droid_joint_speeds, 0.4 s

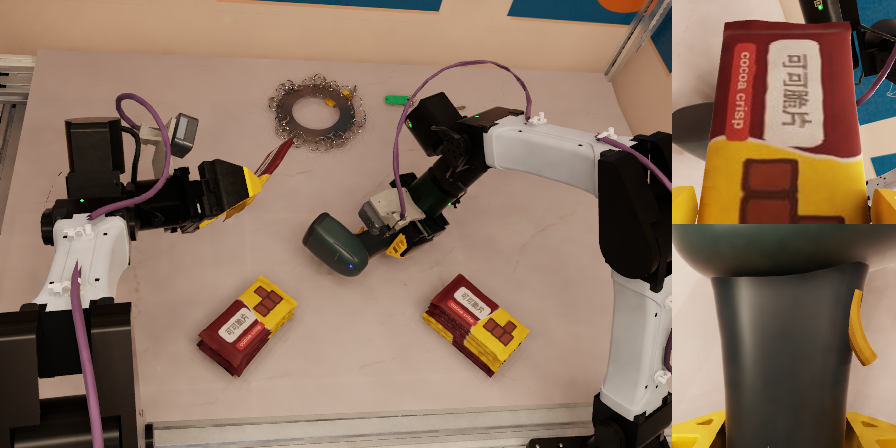R joints 27 118 85 -48 -28 -94, 338 -49 54, -9 48 -87, 85 49 18, 38. L joints 4 72 41 -10 69 -25, 291 172 215, 34 -91 -23, -35 -35 87, 65. Camera -239 205 887, 58 -18 -80, -10 -98 14

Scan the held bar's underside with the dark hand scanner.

[0.00, 0.22, 0.12, -0.01, 0.06, 0.14, 1.00, 0.00, 0.00, 0.00, 0.00, 0.00, 0.00, 0.75]
